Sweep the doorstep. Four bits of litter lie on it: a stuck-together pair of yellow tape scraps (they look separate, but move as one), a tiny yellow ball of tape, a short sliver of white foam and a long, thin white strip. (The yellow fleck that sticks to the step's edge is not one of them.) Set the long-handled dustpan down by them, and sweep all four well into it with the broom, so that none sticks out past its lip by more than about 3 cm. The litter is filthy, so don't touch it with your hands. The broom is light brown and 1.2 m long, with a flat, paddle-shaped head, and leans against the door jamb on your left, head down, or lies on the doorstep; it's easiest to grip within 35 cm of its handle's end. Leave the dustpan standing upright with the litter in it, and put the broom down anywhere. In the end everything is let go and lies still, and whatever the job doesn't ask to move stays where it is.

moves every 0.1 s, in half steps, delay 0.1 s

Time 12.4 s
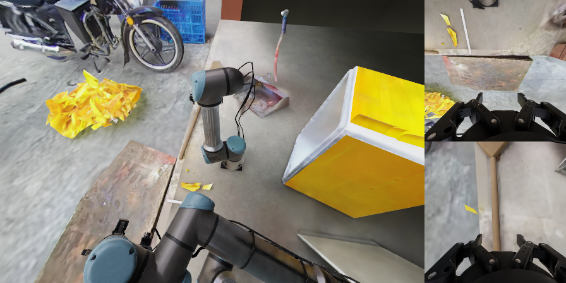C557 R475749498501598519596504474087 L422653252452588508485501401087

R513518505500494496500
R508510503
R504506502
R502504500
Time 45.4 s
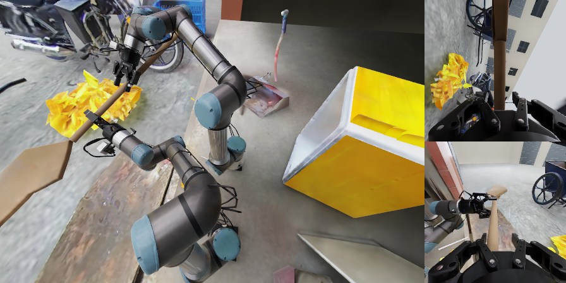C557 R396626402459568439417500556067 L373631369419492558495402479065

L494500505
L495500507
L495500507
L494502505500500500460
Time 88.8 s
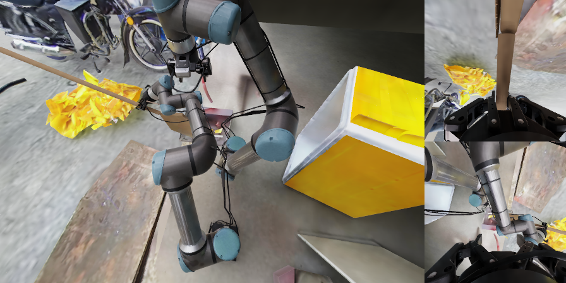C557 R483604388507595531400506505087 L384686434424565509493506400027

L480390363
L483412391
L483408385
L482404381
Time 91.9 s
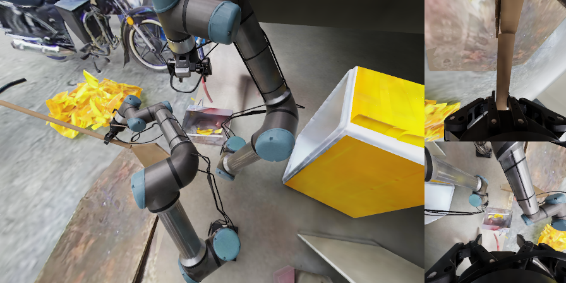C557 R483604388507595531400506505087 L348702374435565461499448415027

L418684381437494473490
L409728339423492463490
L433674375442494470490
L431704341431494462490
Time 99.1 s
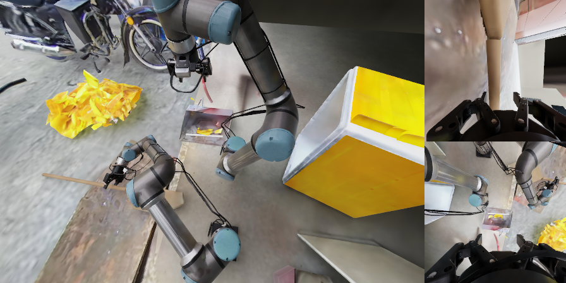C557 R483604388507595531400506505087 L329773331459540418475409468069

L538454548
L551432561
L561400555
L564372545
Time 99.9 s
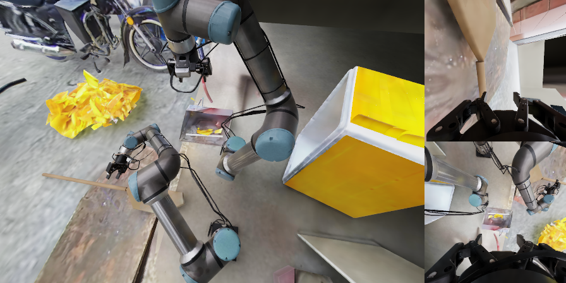C557 R483604388507595531400506505087 L340752340459540418475409468069

L541392505
L533418504
L523446503
L514466502
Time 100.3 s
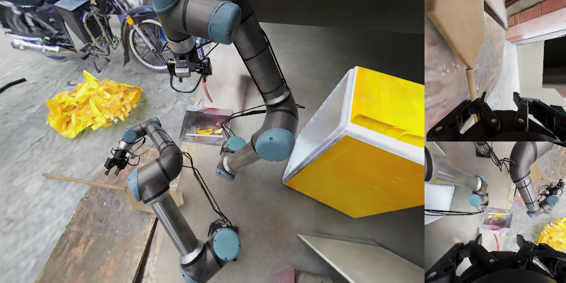C557 R483604388507595531400506505087 L345738341459540418475409468069

L508480501
L504490502
L502494502
hold
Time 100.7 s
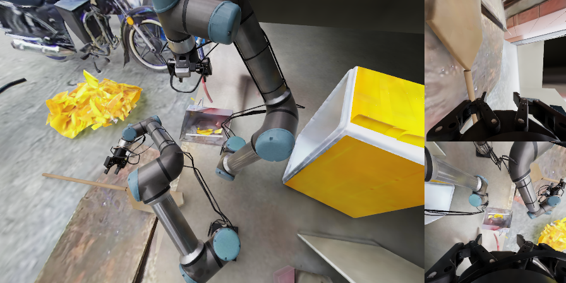C557 R483604388507595531400506505087 L346735341459540418475409468069

hold
hold
hold
hold
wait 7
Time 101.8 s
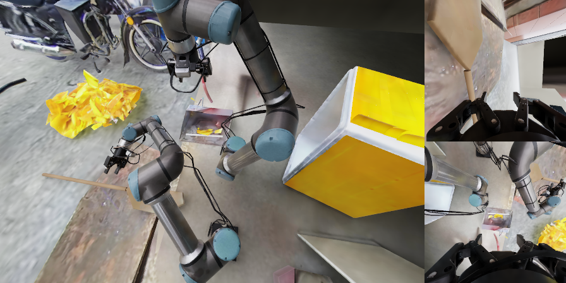C557 R483604388507595531400506505087 L346735342459540418475409468069

hold
hold
hold
hold
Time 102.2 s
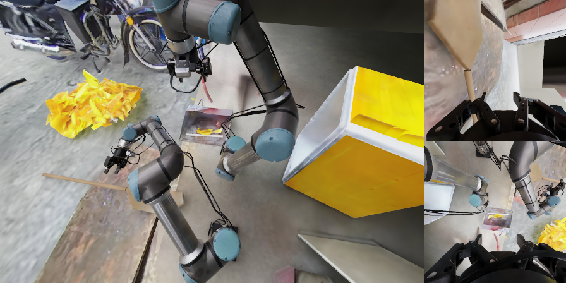C557 R483604388507595531400506505087 L346735342459540418475409468069

done
